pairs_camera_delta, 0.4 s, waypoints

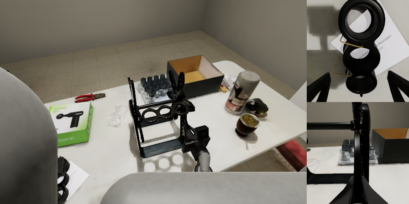R 136 102 625, -27 -69 67, 96 -20 19, 9. L -380 281 567, 0 71 71, 95 -23 23, 78. Base. Camera 679, 0 -70 -72

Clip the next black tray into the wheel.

R: position x=+0 y=+0 z=+0 rotation rx=+0.1 ry=+0.0 rz=+0.0 grip=-9 | L: position x=+2 y=-2 z=+2 rotation rx=+0.3 ry=+0.1 rz=-0.3 grip=+1 | base forward=+0 left=+0 turn_left=+0.0
